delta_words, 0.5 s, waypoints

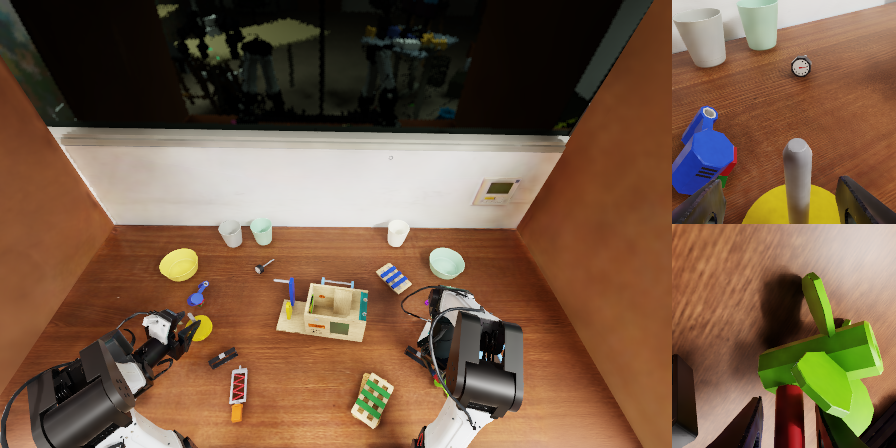R 292 841 257, 8 91 -41, 52 -39 -76, 23. L -381 794 379, 42 26 87, 90 4 -44, 52. Camera 886, 2 73 69, 100 -3 0

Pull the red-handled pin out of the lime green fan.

R right 0 tipaway 0 close 1 L right 6 down 8 near 4 tipnear 2 tipright 2 close 1
